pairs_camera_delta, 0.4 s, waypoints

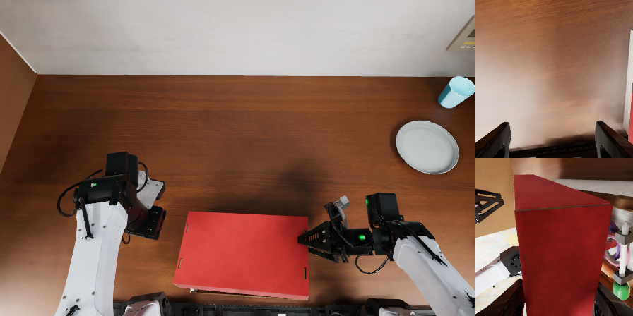R 161 201 723, -91 14 39, 40 54 74, 47. L -214 164 732, 2 43 90, 98 17 -10, 58. Camera 868, -1 -42 -91

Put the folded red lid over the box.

R: position x=-2 y=+8 z=+14 rotation rx=-2.5 ry=-0.8 rz=+0.9 grip=-11 | L: position x=+0 y=+0 z=+0 rotation rx=-0.5 ry=-0.3 rz=-0.1 grip=+1
